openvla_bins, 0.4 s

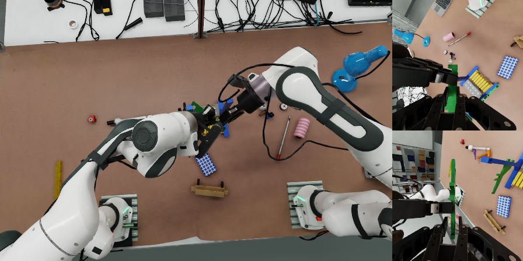R 83 -19 769, -67 57 47, 50 -12 86, 27. L 53 -37 771, 49 -13 86, -51 76 41, 20. Camera 1203, 0 -14 -99

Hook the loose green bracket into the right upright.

128 128 128 128 126 128 1 128 128 128 128 128 128 0
